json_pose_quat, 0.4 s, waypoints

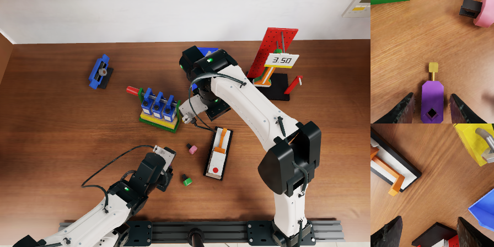R 367 -46 142, 9 -15 -99, 86 51 0, 55. L 209 113 19, 51 -29 -81, -49 -87 0, 35. Camera 56 36 790, 37 1 -93, -1 -100 -1
{"right": {"position": [0.367, -0.046, 0.142], "rotation": [0.076, 0.495, 0.865, -0.041], "gripper": 0.055}, "left": {"position": [0.209, 0.113, 0.019], "rotation": [0.079, 0.921, -0.242, 0.296], "gripper": 0.035}}

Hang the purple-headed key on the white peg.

{"right": {"rotation": [0.075, 0.495, 0.865, -0.041], "gripper": 0.054}, "left": {"position": [0.206, 0.114, 0.037], "rotation": [0.081, 0.920, -0.240, 0.299], "gripper": 0.058}}
